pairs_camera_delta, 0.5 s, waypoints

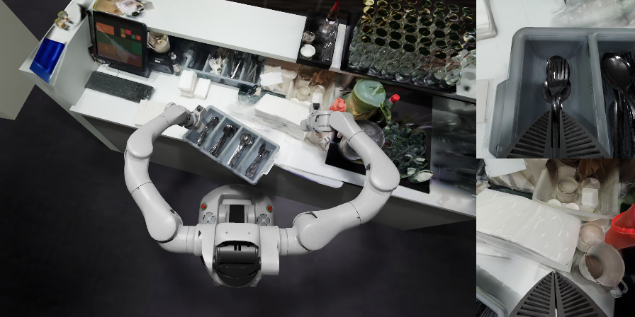R 352 -173 1341, -1 -6 100, 100 3 1, 0. L -197 -176 1479, 20 7 98, 83 51 -20, 9. Camera 1393, 1 -36 -93

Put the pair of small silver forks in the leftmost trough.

R: position x=+0 y=+0 z=+0 rotation rx=+0.1 ry=+0.0 rz=+0.0 | L: position x=-1 y=+1 z=+6 rotation rx=+0.2 ry=+0.0 rz=+0.0 grip=-6
